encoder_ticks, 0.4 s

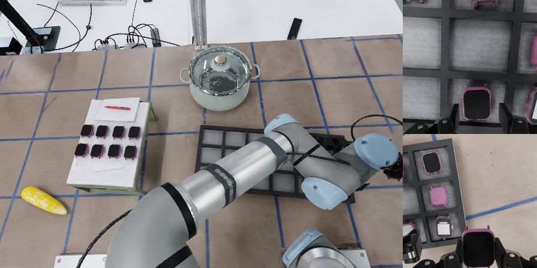R joints 42 -109 127 -109 -90 -33, 322 -530 192, 0 0 -100, -25 -97 0, 38. L joints -147 -140 -61 -69 90 -53, 323 -368 56, 0 0 -100, -8 -100 0, 49. Camera 178 -25 813, 41 4 -91, -2 -100 -5
2529,808,3497,807,1029,1677,38,376,454,1359,1258,3076,1444,49

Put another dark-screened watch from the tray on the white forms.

2529,808,3497,807,1029,1677,19,376,445,1338,1289,3076,1423,49
